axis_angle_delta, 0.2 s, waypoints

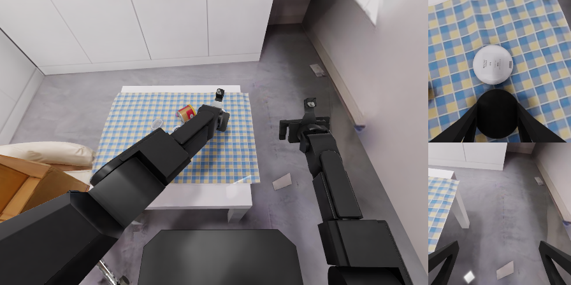R 605 -263 120, 84 -8 -54, 0 -99 14, 99. L 667 12 37, 49 -13 -86, -28 -96 -2, 46. Base. Camera 220 25 647, 50 0 -87, 0 -100 0

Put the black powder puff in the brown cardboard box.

right position: 0.0 0.0 0.0; rotation: 0.49 -0.86 0.14 0.1; gripper: 10.0
left position: -0.6 0.3 2.0; rotation: 0.56 0.77 0.32 0.3; gripper: 4.5
